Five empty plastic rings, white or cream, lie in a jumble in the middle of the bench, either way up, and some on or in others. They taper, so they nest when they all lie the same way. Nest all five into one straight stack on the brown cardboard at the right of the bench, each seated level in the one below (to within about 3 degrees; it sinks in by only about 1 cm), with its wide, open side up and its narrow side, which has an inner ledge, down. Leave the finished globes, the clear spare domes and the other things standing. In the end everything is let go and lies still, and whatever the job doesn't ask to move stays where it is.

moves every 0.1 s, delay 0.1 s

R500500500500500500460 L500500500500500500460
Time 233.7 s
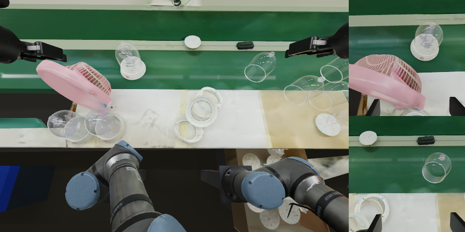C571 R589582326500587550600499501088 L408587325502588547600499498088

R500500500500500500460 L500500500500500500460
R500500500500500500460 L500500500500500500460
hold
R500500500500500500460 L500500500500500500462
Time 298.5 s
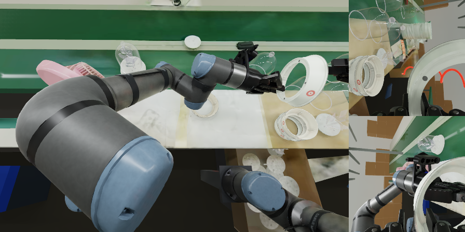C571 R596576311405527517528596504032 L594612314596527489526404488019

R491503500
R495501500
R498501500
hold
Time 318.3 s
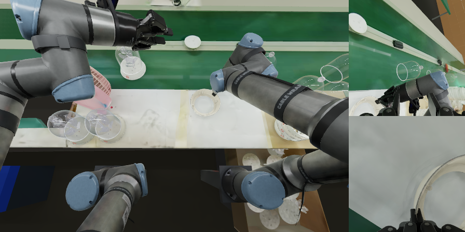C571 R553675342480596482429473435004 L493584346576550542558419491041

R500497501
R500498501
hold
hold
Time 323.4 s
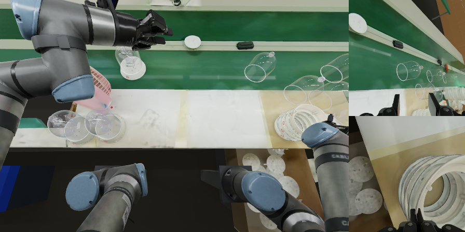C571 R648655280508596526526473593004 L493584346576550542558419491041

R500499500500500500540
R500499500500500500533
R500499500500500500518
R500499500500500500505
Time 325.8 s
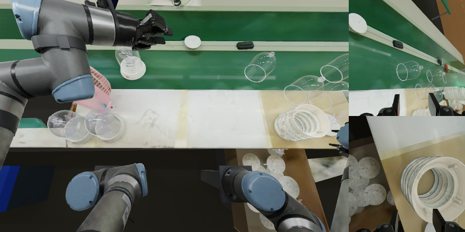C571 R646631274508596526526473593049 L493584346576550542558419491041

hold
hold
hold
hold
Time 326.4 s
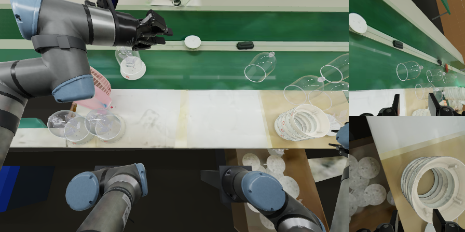C571 R646631274508596526526473593049 L493584346576550542558419491041

done
